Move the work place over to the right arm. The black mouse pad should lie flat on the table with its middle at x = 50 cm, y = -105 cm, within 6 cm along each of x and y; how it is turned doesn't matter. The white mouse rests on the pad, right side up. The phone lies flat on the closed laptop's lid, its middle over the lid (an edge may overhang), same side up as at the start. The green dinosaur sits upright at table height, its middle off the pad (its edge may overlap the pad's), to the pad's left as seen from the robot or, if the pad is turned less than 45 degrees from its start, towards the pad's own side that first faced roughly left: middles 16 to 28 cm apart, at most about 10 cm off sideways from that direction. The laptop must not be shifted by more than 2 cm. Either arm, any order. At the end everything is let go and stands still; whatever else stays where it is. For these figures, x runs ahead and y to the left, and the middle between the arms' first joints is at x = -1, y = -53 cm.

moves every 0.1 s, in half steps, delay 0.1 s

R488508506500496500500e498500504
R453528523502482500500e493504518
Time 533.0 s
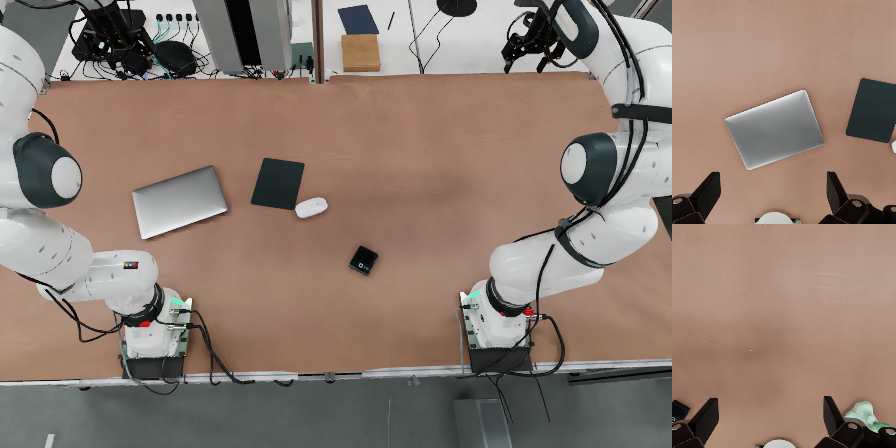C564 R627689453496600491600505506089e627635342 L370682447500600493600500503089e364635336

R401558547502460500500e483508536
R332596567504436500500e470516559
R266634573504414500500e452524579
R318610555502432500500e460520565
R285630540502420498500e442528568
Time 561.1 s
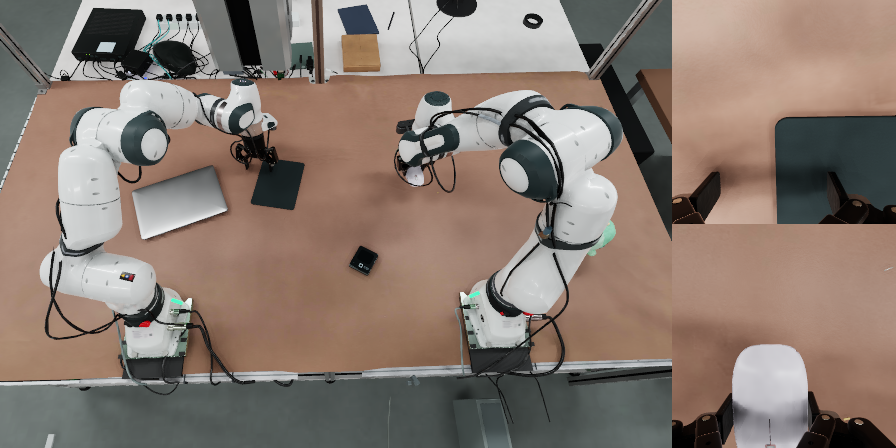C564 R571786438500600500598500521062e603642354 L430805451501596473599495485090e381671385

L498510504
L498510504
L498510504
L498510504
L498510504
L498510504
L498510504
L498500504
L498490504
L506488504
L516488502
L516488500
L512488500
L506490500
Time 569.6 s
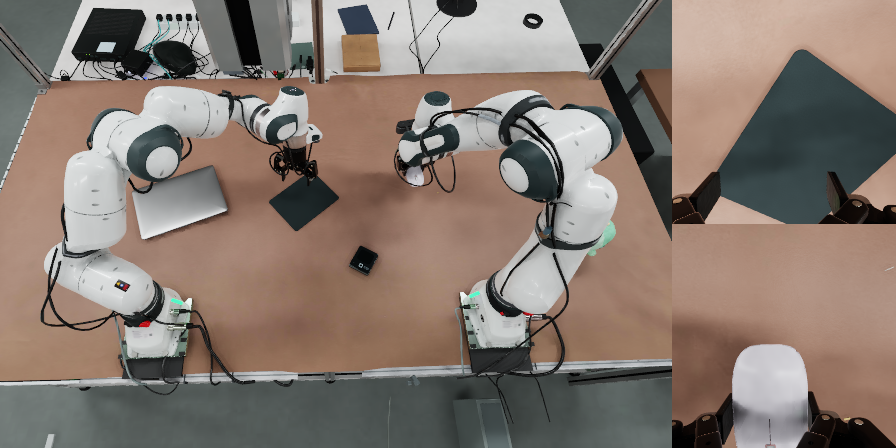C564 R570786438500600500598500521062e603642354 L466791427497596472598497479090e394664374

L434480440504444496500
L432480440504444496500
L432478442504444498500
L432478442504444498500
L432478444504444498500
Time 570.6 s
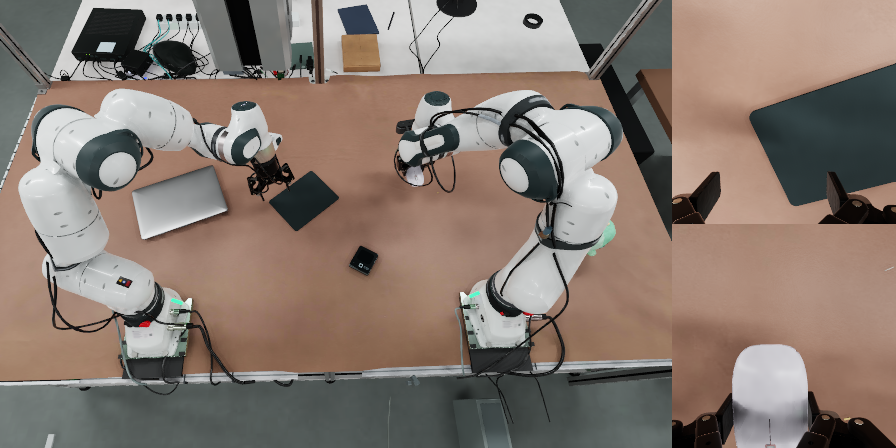C564 R570786438500600500598500521062e603642354 L450787412515596476591497542090e383646359

L465488477506478498500
L467490477504478498500
L465490477504478498500
L463490479506478498500
L463488479506478498500
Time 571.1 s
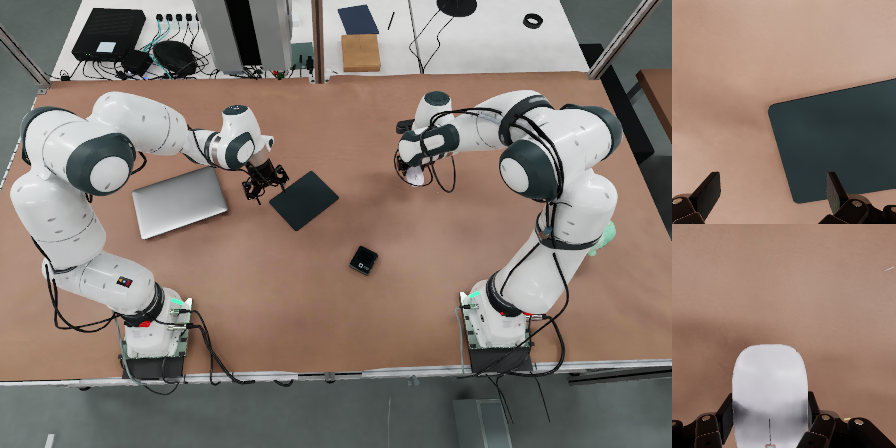C564 R570786438500600500598500521062e603642354 L448787410517596477586497551090e381644355

L467490481506482500500
L470490483506488500500
L476490487506492500500
L480492491506494498500
L480494491506494498500
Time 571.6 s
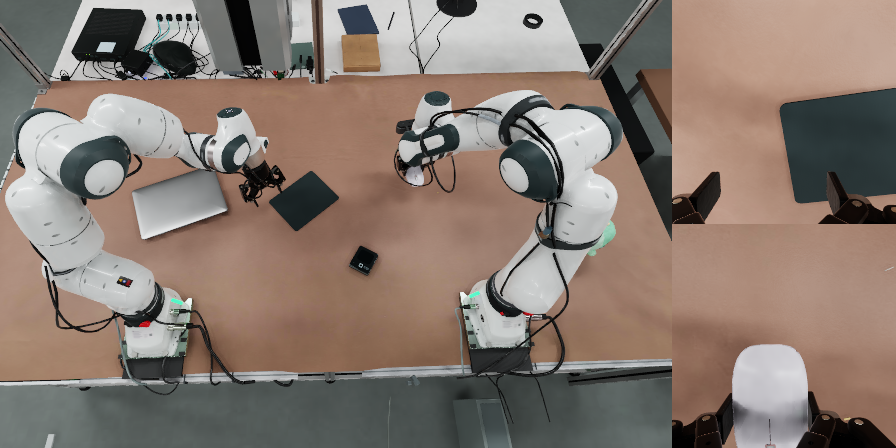C564 R570786438500600500598500521062e603642354 L446786409518596479583497556090e380642353

L480494491506494498500
L480494489504496498500
L482494487
L490496490
L498500494
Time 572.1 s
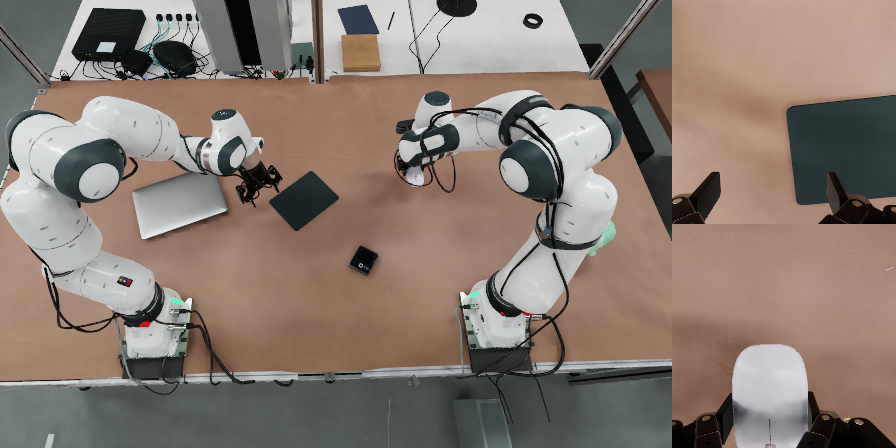C564 R570786438500600500598500521062e603642354 L443785408519596481581496559090e379641350

L504502498
L506504502
L506504504
L504504504
L504506504
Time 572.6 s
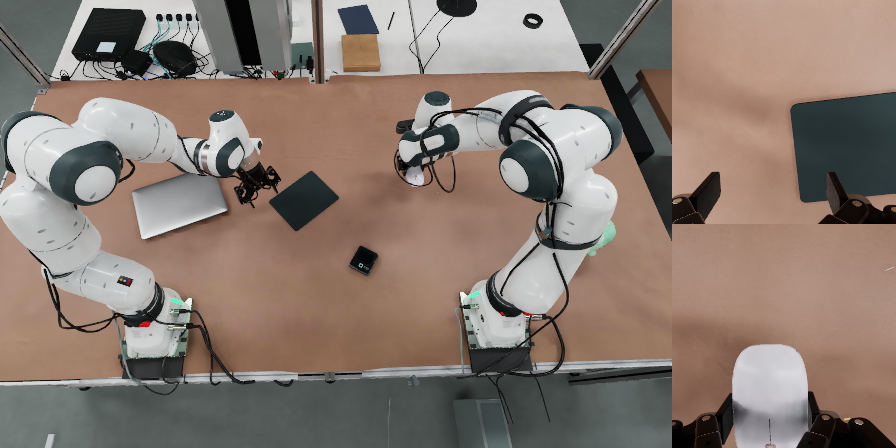C564 R570786438500600500598500521062e603642354 L443785407519596482581495558090e379640349

L506506504
L506506504
L506504504
L506504504
L506502504
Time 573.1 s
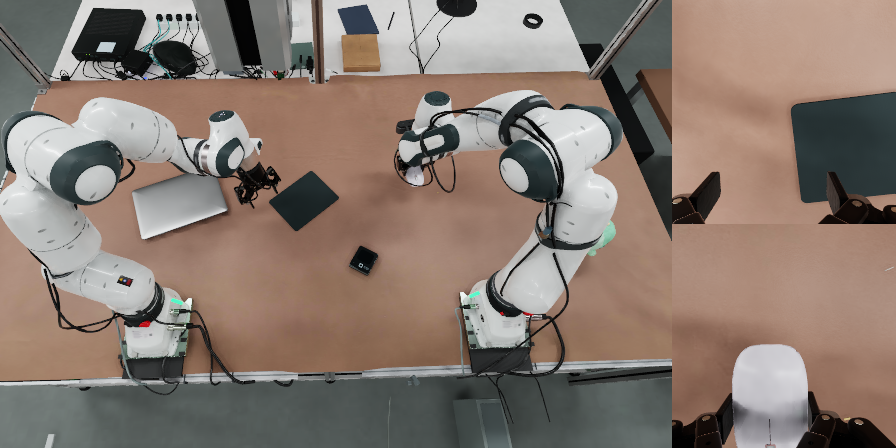C564 R570786438500600500598500521062e603642354 L443785407519596481581495558090e379640349

L506502504
L504500504
hold
hold
hold
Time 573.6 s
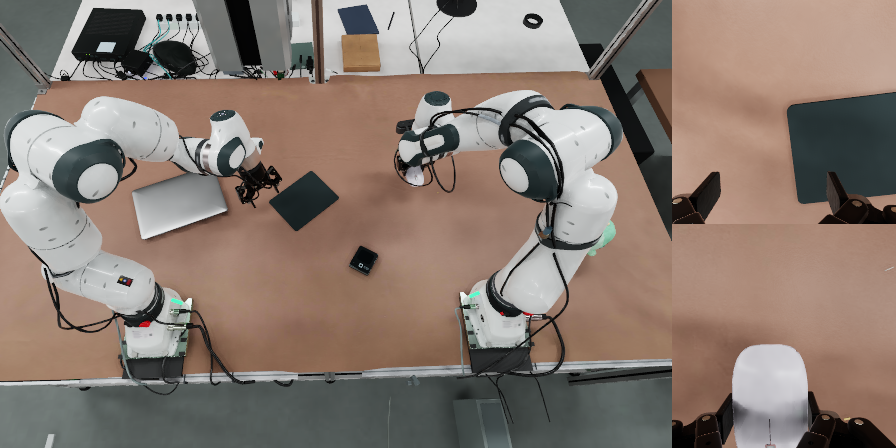C564 R570786438500600500598500521062e603642354 L443785408520596481581495558090e379641350

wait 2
L493524482500490502500
L487548464500480502500
L481564453500474502500
L489578464500478502500
L500580484502484504500
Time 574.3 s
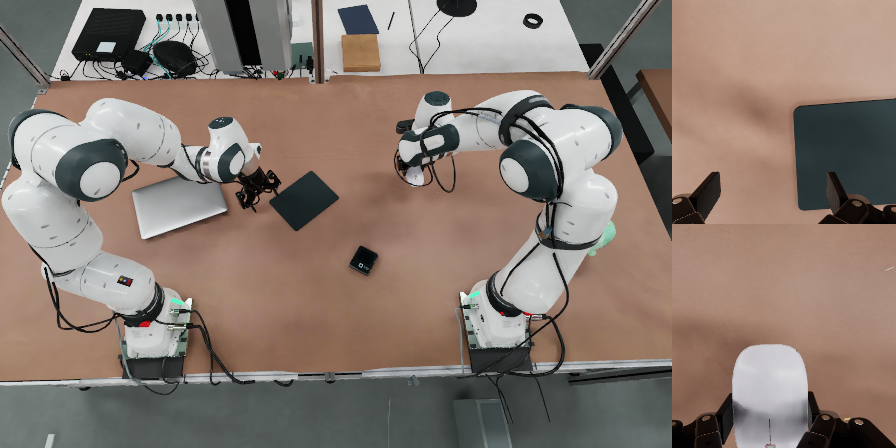C564 R570786438500600500598500521062e603642354 L442792404522596482577494564090e380643353

L518568509502490504500
L531556523500492504500
L529536523500494504500
L531524531
L525516531
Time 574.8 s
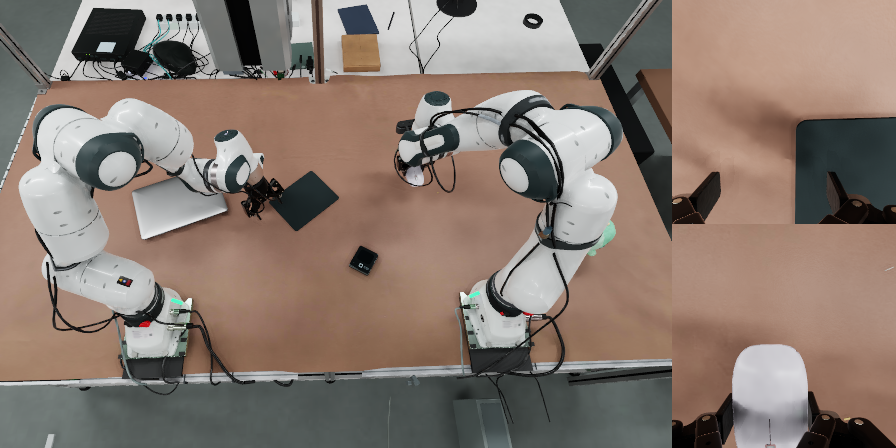C564 R570786438500600500598500521062e603642354 L446801406523596483575494566090e384648361

L521512531502498504500
L515510522502498506500
L508510514502498506500
L500508506500498506500
L496506502500498506500
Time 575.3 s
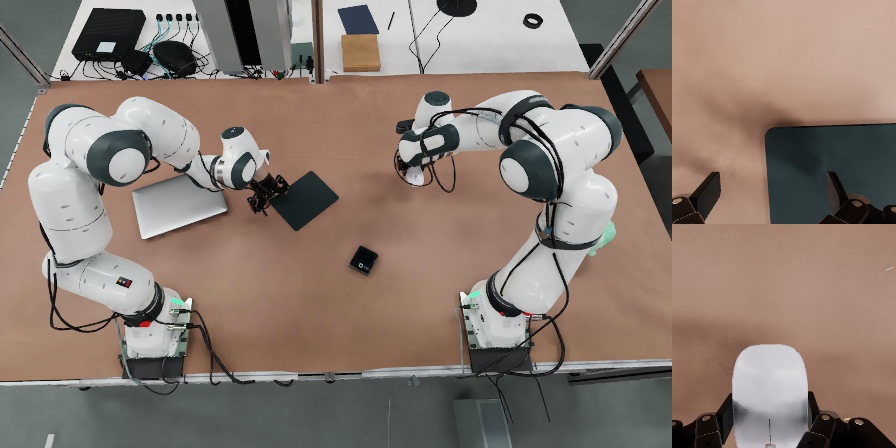C564 R570786438500600500598500521062e603642354 L450802410524596483575493566090e385650364

L494504502500498506500
L494502502502498506500
L496502500500498506500
L502504502
L508504506
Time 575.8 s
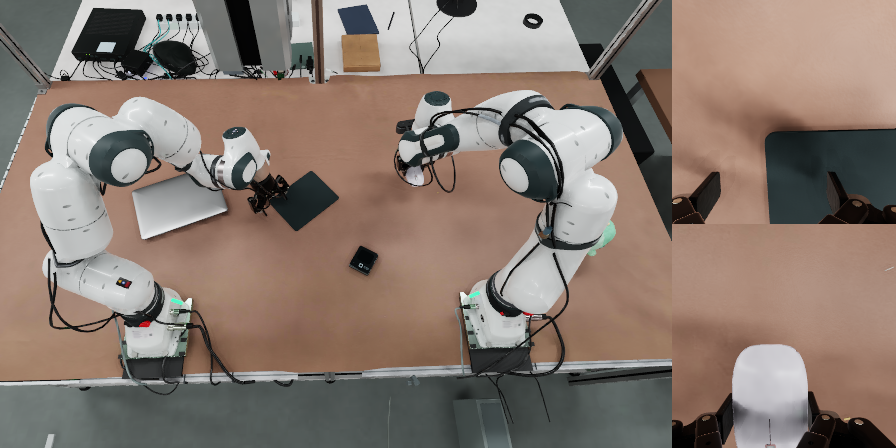C564 R570786438500600500598500521062e603642354 L449803410522596484574494567090e386651364

L510506508
L512508510
L512508510
L510508510
L508506506
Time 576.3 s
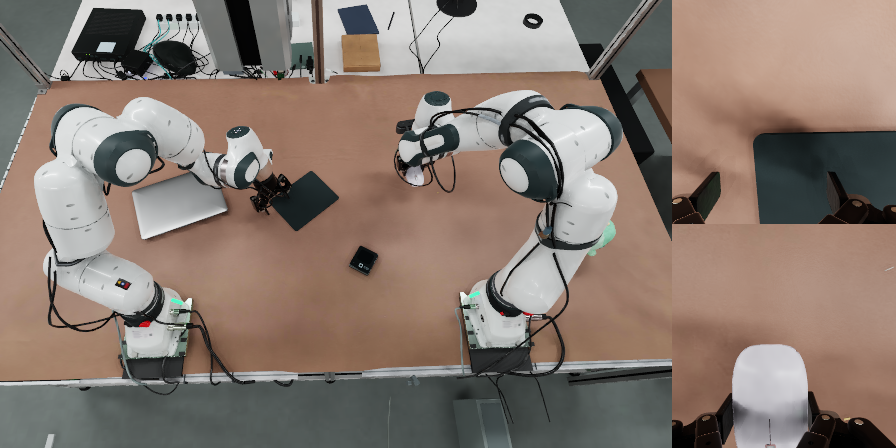C564 R570786438500600500598500521062e603642354 L451804412521597485574494567090e387652365

L504504504
hold
hold
hold
hold
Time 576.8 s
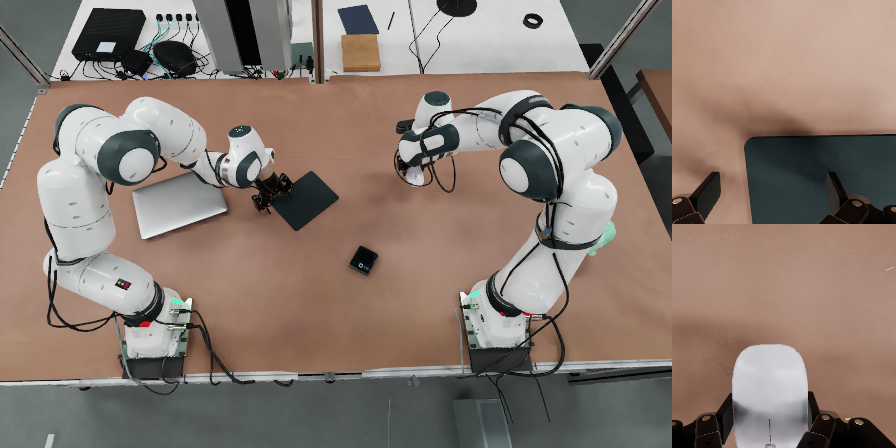C564 R570786438500600500598500521062e603642354 L452805413521596484574495567090e388653366

hold
hold
L502504502
L506508506
L512510510
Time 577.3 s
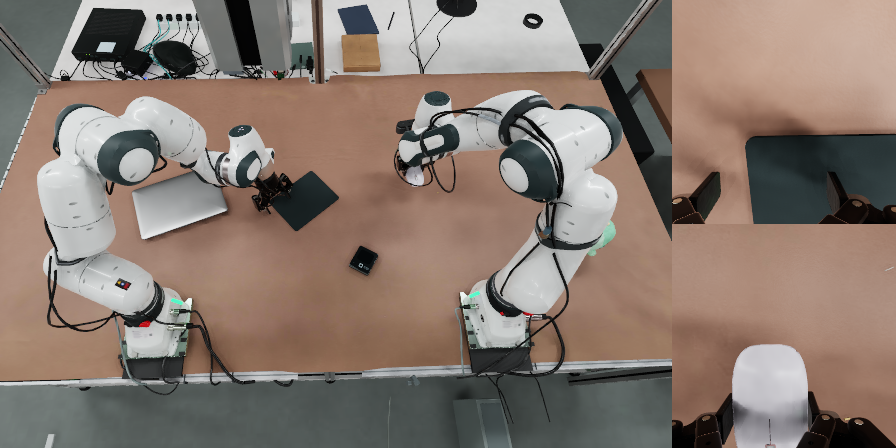C564 R570786438500600500598500521062e603642354 L452805413521596484574495567090e388653366

L516512514
L518510517
L519508519
L521506523
L523506523500502500500
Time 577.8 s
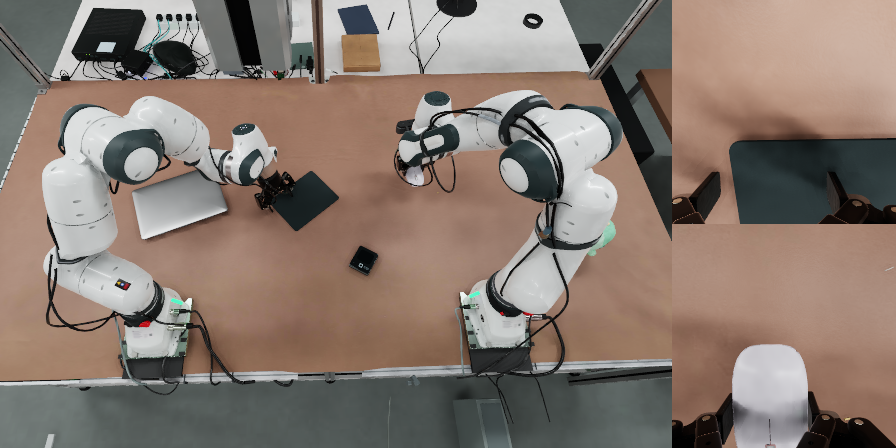C564 R570786438500600500598500521062e603642354 L454805416521596483574495567090e389655368

L525506527500506500500
L525506529500508500500
L527506531500510500500
L529506533500512498500
L529506533502514498500
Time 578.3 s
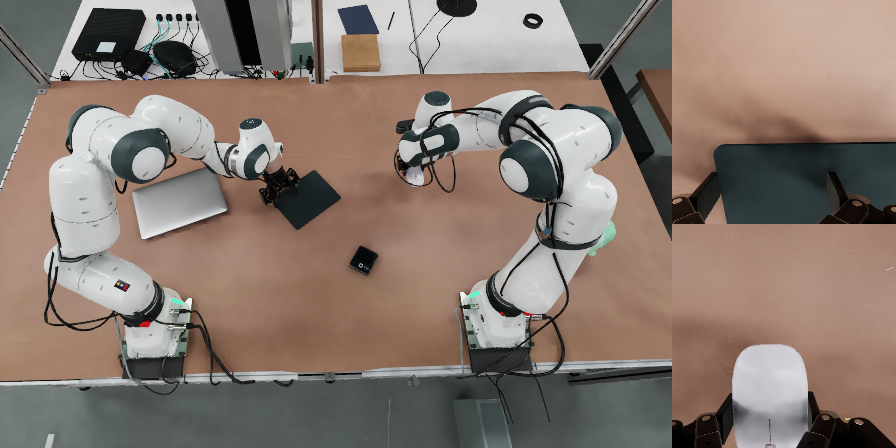C564 R570786438500600500598500521062e603642354 L458806420519597482577496564090e391657370

L531506535502514498500
L531506533500516498500
L533506533500516498500
L533504533500516496500
L533504533500518496500
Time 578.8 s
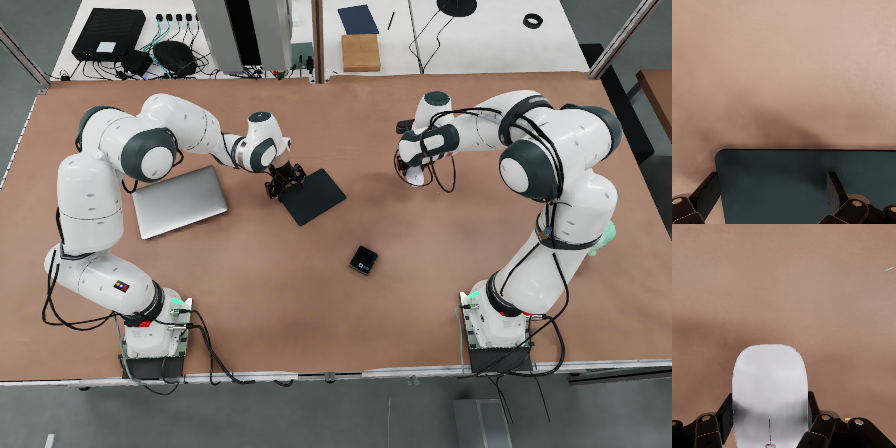C564 R570786438500600500598500521062e603642354 L462806425518597481581497559090e393661373

L533504533502518496500
L535504533502520496500
L537504533502520496500
L537504531500520496500
L539506531500520496500
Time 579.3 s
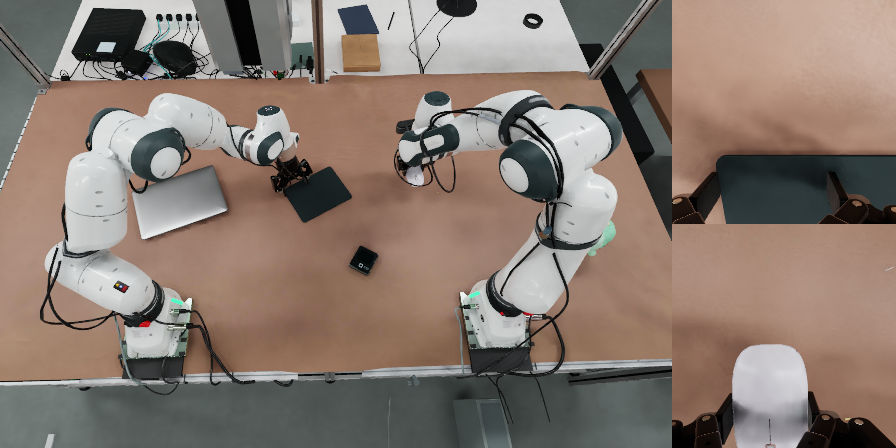C564 R570786438500600500598500521062e603642354 L467806430516597480585497552090e395665375

L539506531500520496500
L539506531500518496500
L541506531500518496500
L541506529500520494500
L543506529500520494500
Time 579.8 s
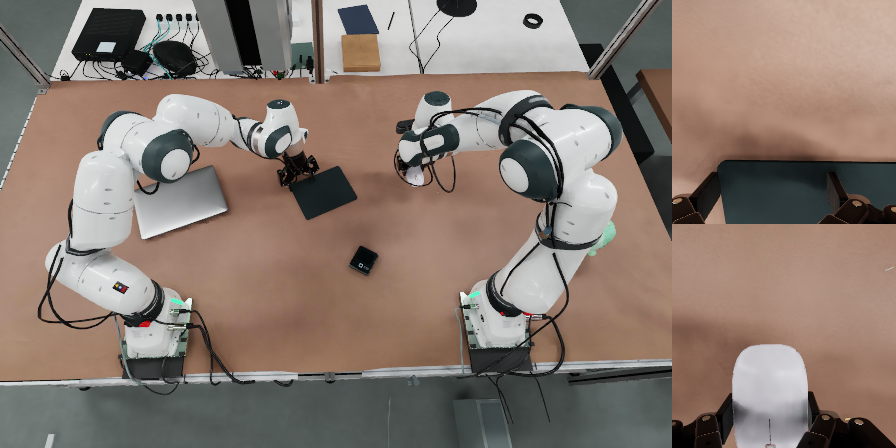C564 R570786438500600500598500521062e603642354 L472805435514597479589497545090e398670378

L543506529500520494500
L545506529500520494500
L545506527500520494500
L547506527500520494500
L547506527500520494500
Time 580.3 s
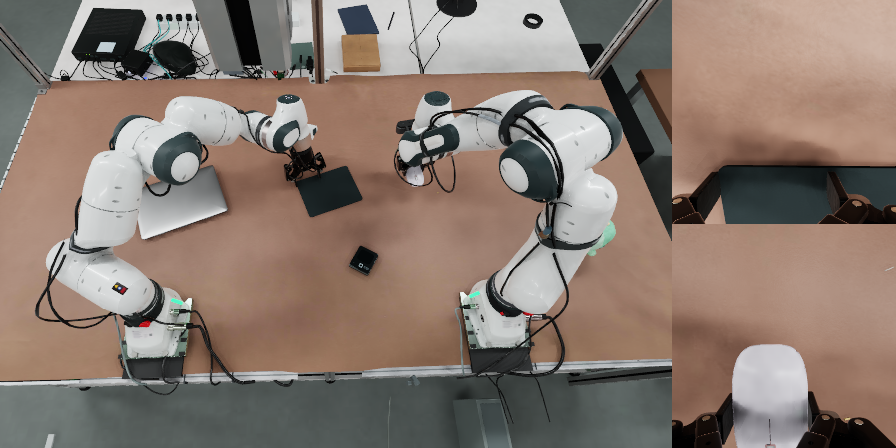C564 R570786438500600500598500521062e603642354 L477806439512597477593497537090e401676380

L547506525500520494500
L549506525500518494500
L549506525500518494500
L551506525500520494500
L553510528500520492500
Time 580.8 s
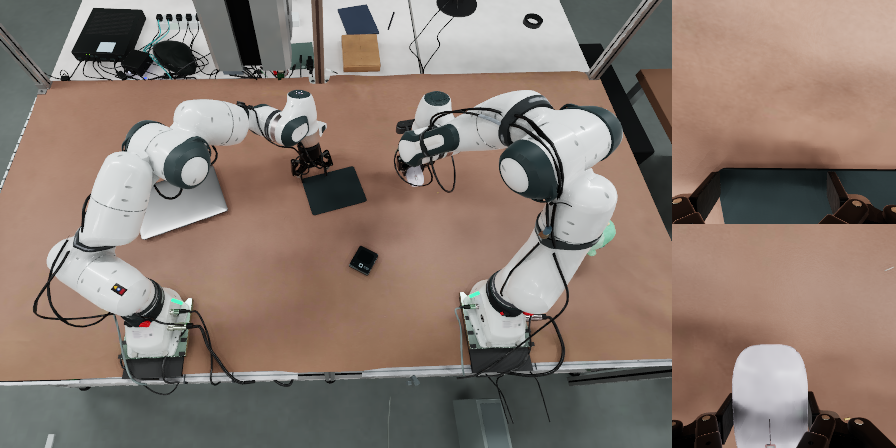C564 R570786438500600500598500521062e603642354 L483805442509597476595498530090e404683382

L551510525500520494500
L551508527500520492500
L551508525500520492500
L551508523500518492500
L545500521500516492500
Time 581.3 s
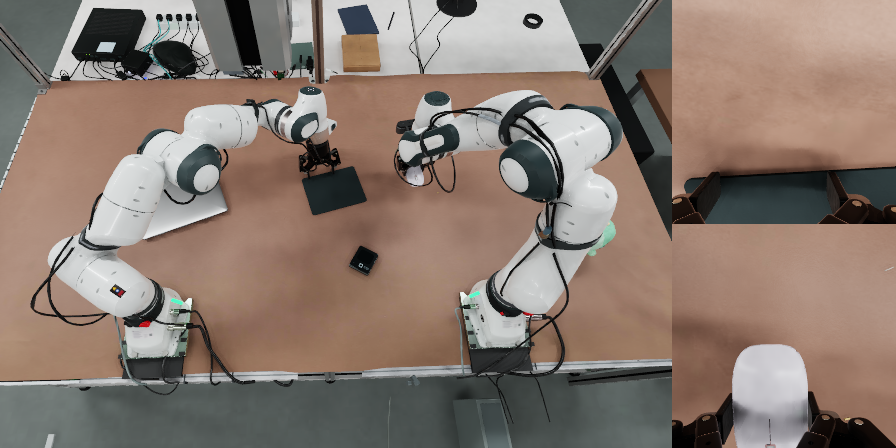C564 R570786438500600500598500521062e603642354 L490805446507597475598498521090e409692382

L541492519500516492500
L530452515500512492500
L520412511500510492500
L512378508498508494500
L504356502498506494500
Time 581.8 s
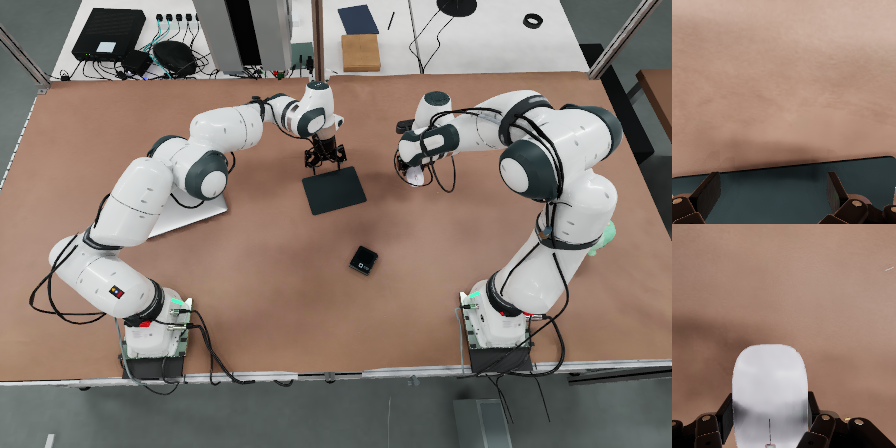C564 R570786438500600500598500521062e603642354 L494799448507597476598498518090e411695382

L504386496498506494500
L504428492498504494500
L502470488496504494500
L502496486494502494500
L502504486494502494500
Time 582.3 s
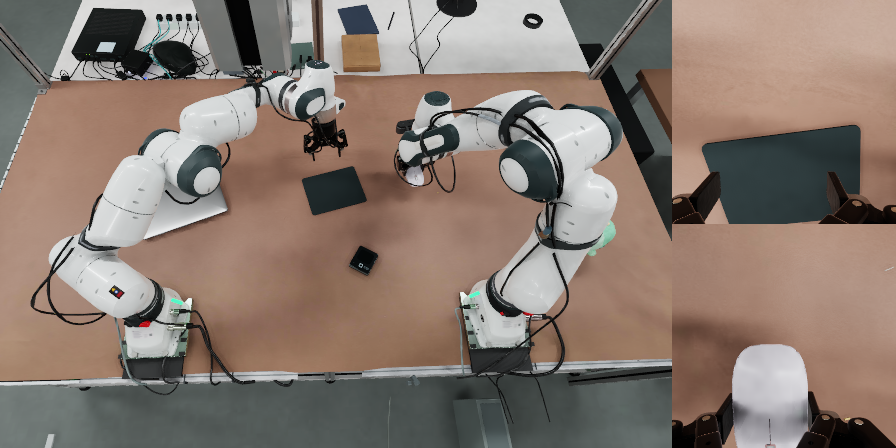C564 R570786438500600500598500521062e603642354 L494784450506597477599498516090e410689381

L504502488494502494500
L506498490496502492500
L508496494496502492500
L506494496498502492500
L504494500500502494500
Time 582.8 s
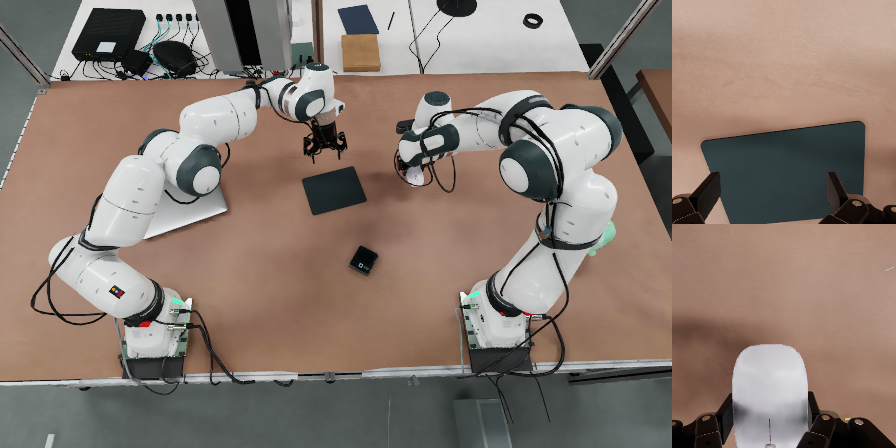C564 R570786438500600500598500521062e603642354 L494785448507597475599497516090e409689381

L502494500
L500494498
L500494498
hold
hold
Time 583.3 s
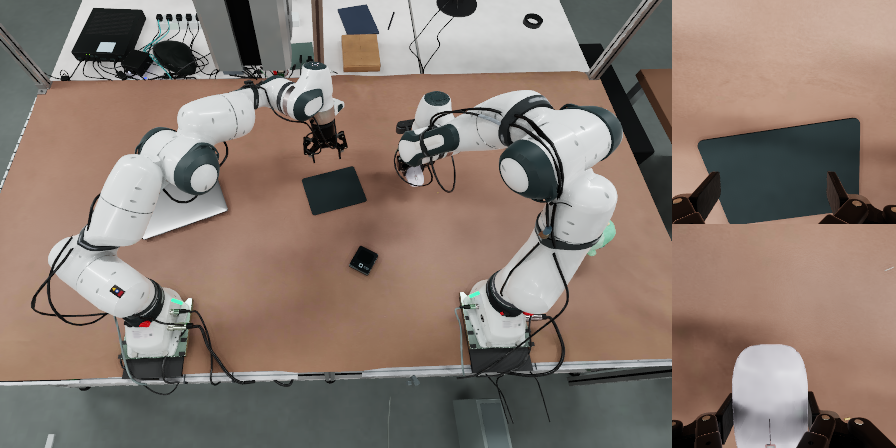C564 R570786438500600500598500521062e603642354 L495784448509596475599495515090e408687381

hold
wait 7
L512502488500504502500e508502494
L539502453504512502500e525490477
L577502398510524504500e545472449
L613500335516538506500e564450416
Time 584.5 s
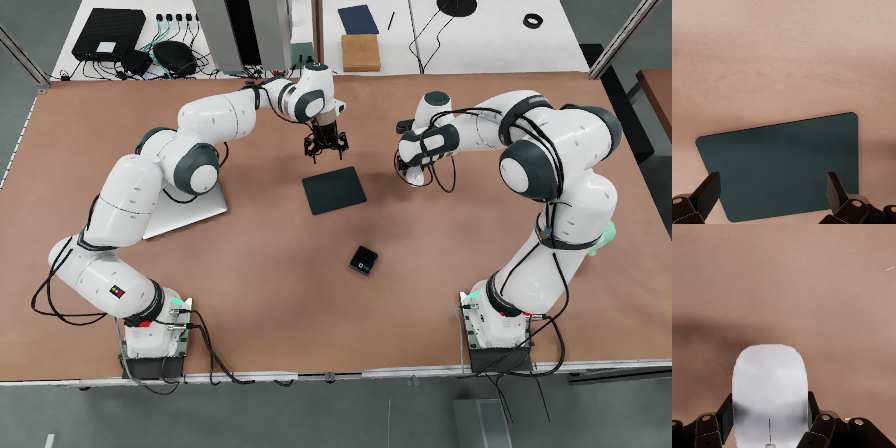C564 R570786438500600500598500521062e603642354 L497784445509596475599494513090e410686379

L630496278524550509500e575426382
L624486239528558509500e572406354
L569482310524544509500e543420385
L543478311524544507500e527414381
L523476315524544503500e509412380
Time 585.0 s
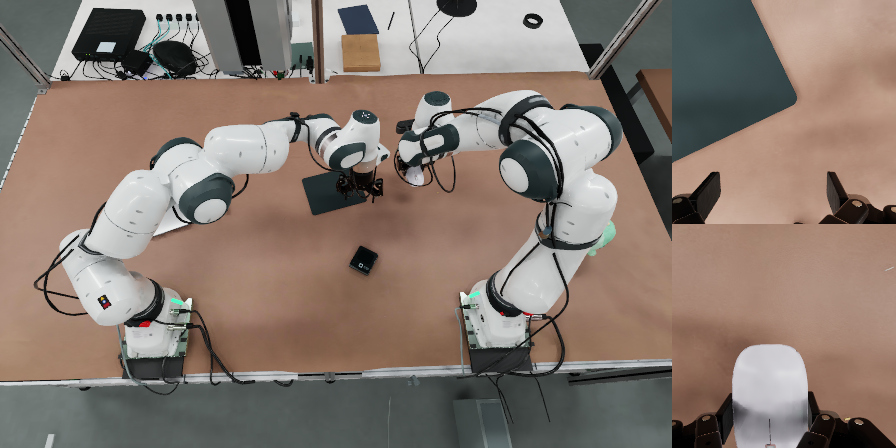C564 R570786438500600500598500521062e603642354 L523785404501599485598496482090e423678360

L516478298524548501500e500410372
L508480292524548499500e494414372
L495478318522542499500e485424386
L483480379518530501500e480442419
L475484449512518500500e481462455
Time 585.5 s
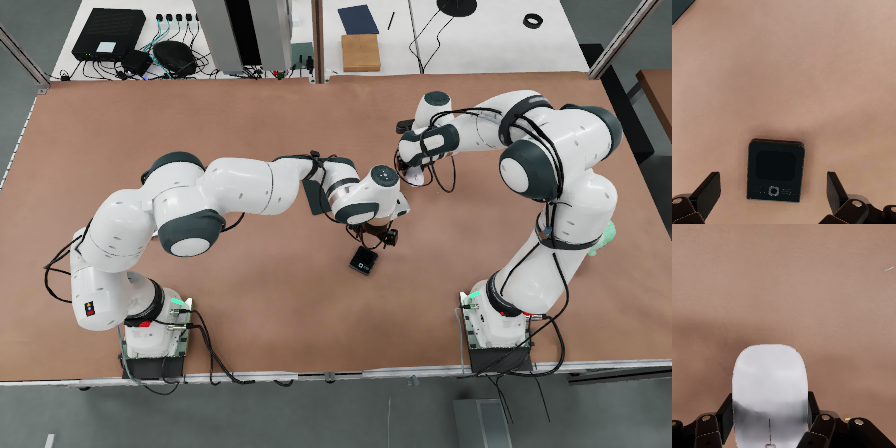C564 R570786438500600500598500521062e603642354 L530782362500600496589498455090e425665339

L478490499510508502500
L483494522508504500500
L489496520506504500500
L494496510506504500500
L496496502
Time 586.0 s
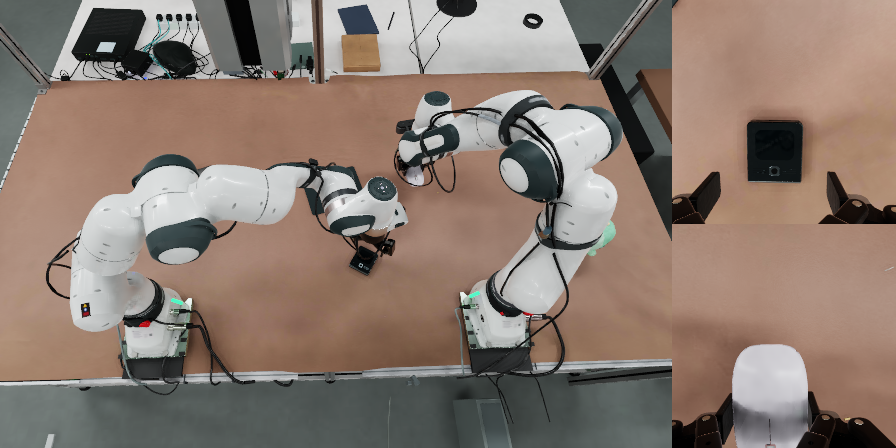C564 R570786438500600500598500521062e603642354 L528781362500600498588499453090e423662335

L498494502
L498494500
L500496498
hold
hold
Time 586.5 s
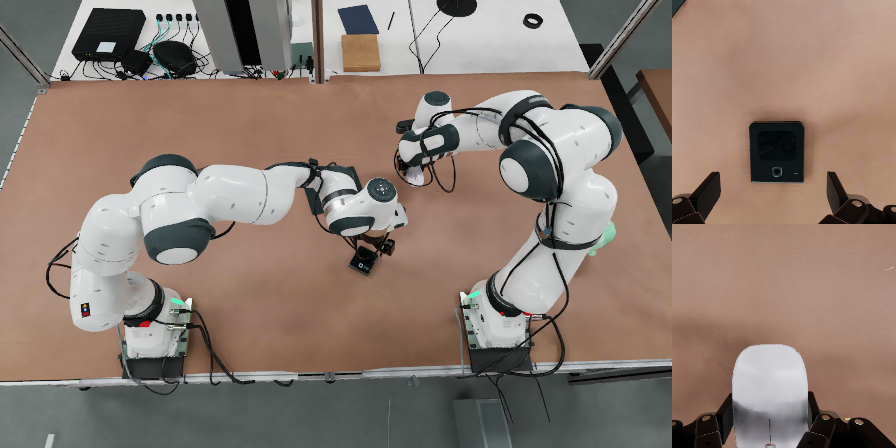C564 R570786438500600500598500521062e603642354 L528780362500600500587500451090e423661334

hold
hold
hold
hold
L496530496
L492560490
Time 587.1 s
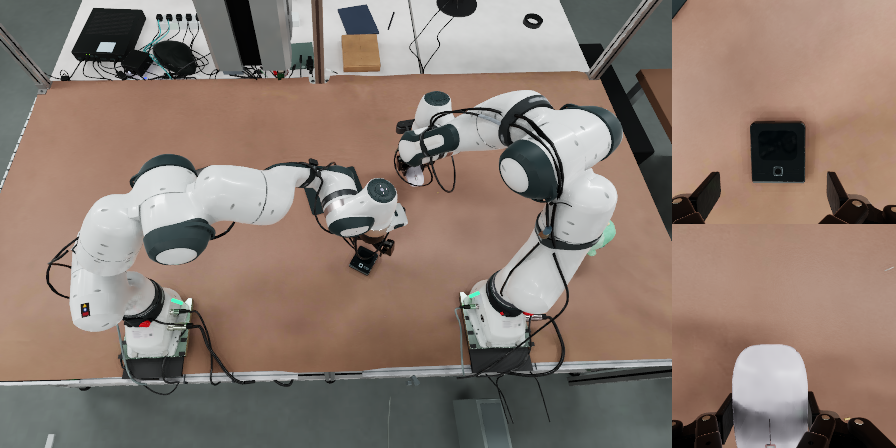C564 R570786438500600500598500521062e603642354 L527781362500600500587500451090e423662334

L490578488
L494586490
L500580494
L506568498
L510548500
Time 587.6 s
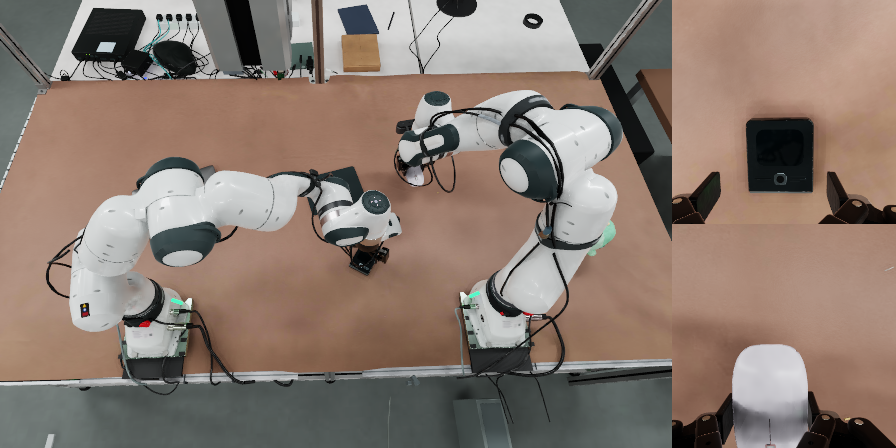C564 R570786438500600500598500521062e603642354 L525792360500600500587500450090e425664334

L510538502
L512532502
L512530502
L512530502
L512526502
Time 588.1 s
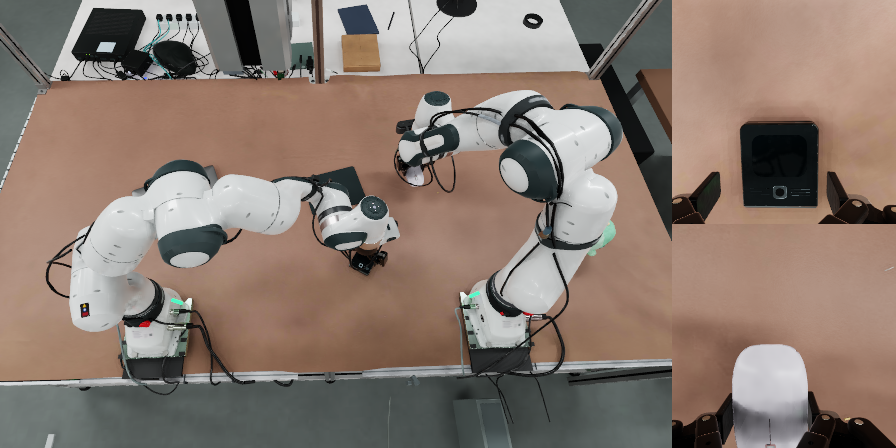C564 R570786438500600500598500521062e603642354 L524798360500600500587500450090e427667335

L512526502
L512526502
L514528502
L514524502
L514520502
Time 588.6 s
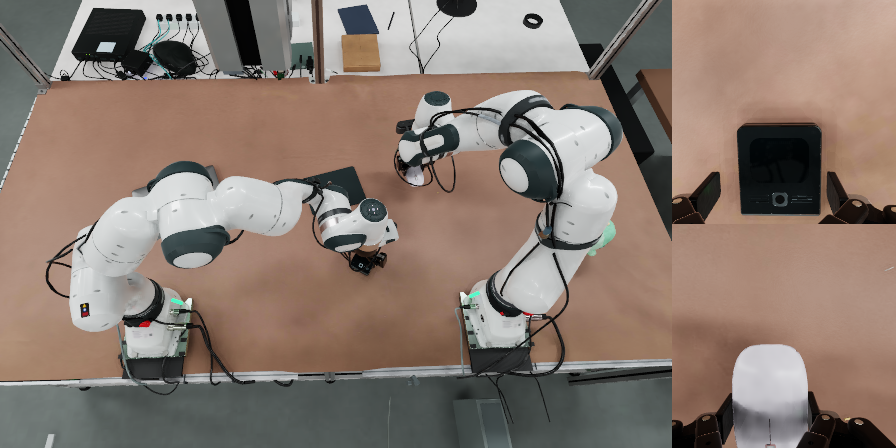C564 R570786438500600500598500521062e603642354 L524801360500600500587500450090e428668335

L514516502
L514512502
L516510502
L514508502
L510506502
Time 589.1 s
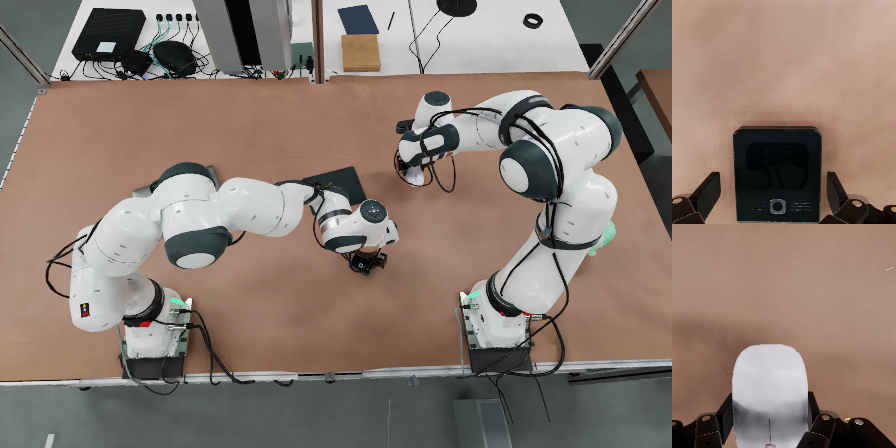C564 R570786438500600500598500521062e603642354 L525803360500600501587500451090e429669335

L504502500
hold
L496496498
L496496498
L494496498
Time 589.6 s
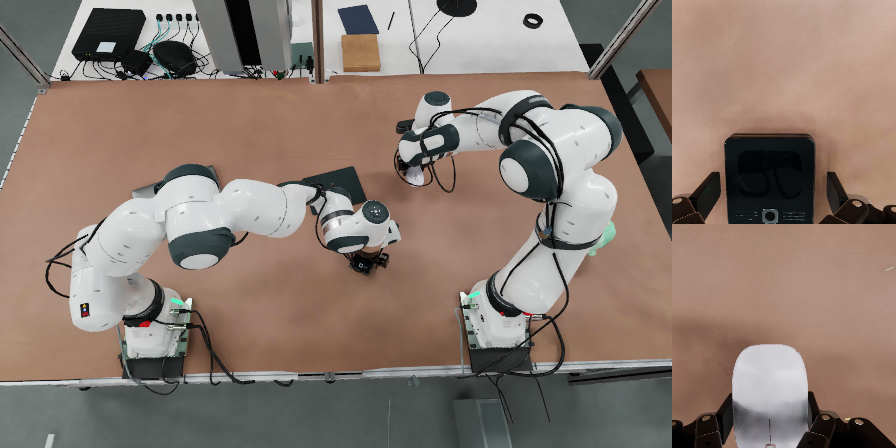C564 R570786438500600500598500521062e603642354 L526804360501600501587500451090e430671336

L494496498
L494496498
L494496498
L494496498
L496496498
L496496498
L498496500498502500460
L498496500498502500460
L498496500498502500460
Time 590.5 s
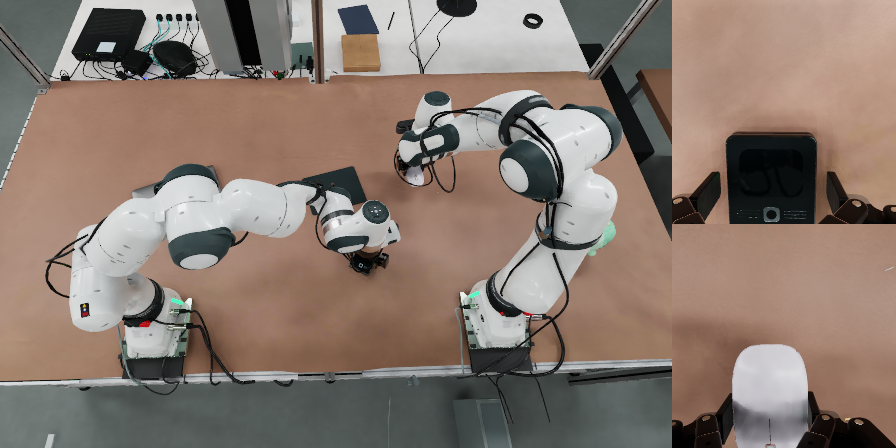C564 R570786438500600500598500521062e603642354 L526804360500600500587500451081e430671335

L498498500498502500460
L498500500498502500460
L500500500498502500460
hold
hold
hold
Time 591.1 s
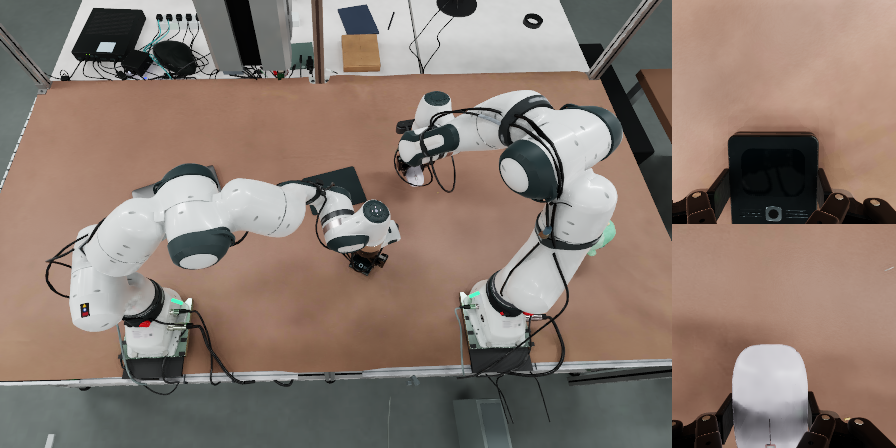C564 R570786438500600500598500521062e603642354 L526803360499600500587501451073e430671336

hold
L500486498
L502472498
L502450498
L500430498
